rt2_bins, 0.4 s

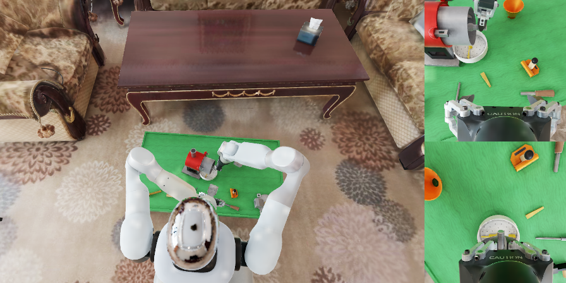R 499 -44 335, 9 23 -97, -95 32 -1, 14. L 314 -39 350, 42 -11 -90, -28 -96 -1, 101. Camera -85 -34 1651, 51 2 -86, 8 -100 2

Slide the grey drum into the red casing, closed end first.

0 131 140 128 128 128 127 255 128 128 128 128 128 128 0
